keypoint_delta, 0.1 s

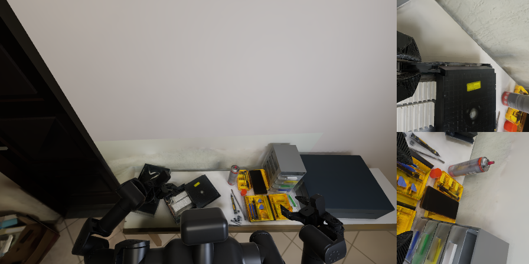R 450 951 390, -34 58 74, 91 1 41, 95. L -125 1087 507, 56 74 37, 55 0 -84, 16. Camera 1156, 0 74 67, 100 0 0

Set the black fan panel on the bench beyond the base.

L499498501492501515508500488
